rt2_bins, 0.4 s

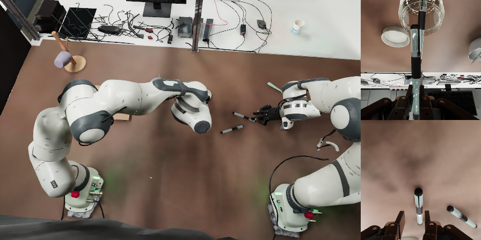R 446 -380 45, 21 61 -77, -95 32 0, 33. L 492 -20 186, 83 6 -56, -7 100 2, 12. Camera -146 23 1168, 43 3 -90, 8 -100 1

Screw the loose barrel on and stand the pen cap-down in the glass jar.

0 128 128 128 128 128 128 161 132 126 102 129 120 122 255
